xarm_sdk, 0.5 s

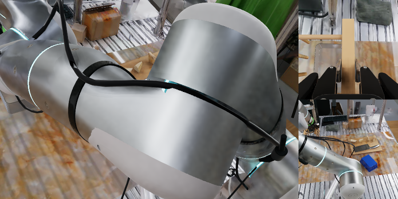R 717 285 192, 52 -13 -85, 1 -99 15, 22. Camera -22 478 804, 47 -54 -70, -55 -80 24
arm.set_servo_cartesian([717.0, 284.7, 192.3, 169.7, -30.5, 5.7])
arm.set_gripper_position(190)

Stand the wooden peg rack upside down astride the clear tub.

arm.set_servo_cartesian([714.5, 269.4, 155.0, 169.3, -30.3, 5.9])
arm.set_gripper_position(1)
